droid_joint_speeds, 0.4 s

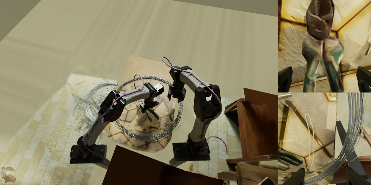R joints 12 106 80 -74 -5 28, 290 -233 115, -18 4 -98, -28 -96 1, 49. L joints -54 139 112 -63 1 -85, 276 -65 29, 0 -1 -100, 53 -85 0, 81. Camera -178 -7 983, 53 0 -85, -2 -100 -2

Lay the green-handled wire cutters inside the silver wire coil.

[-0.02, -0.05, -0.02, 0.00, 0.02, -0.03, 0.44, 0.00, 0.01, -0.02, 0.03, 0.00, 0.00, 0.08]
